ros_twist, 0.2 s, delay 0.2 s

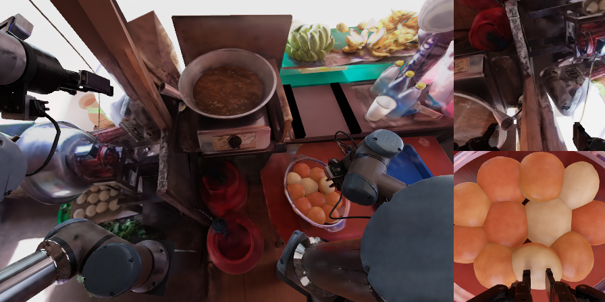R 355 -344 93, 0 0 -100, 94 34 0, 20. L 374 371 513, 49 1 -87, -1 100 1, 87. Camera 73 2 843, 45 9 -89, 11 -99 -5

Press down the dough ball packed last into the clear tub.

right_twist: {linear: {x: -0.002, y: 0.001, z: -0.001}, angular: {x: 0.00, y: 0.00, z: 0.00}}
right_gripper: {position: 0.021}
left_twist: {linear: {x: 0.000, y: 0.000, z: 0.000}, angular: {x: 0.00, y: 0.00, z: 0.00}}
left_gripper: {position: 0.088}
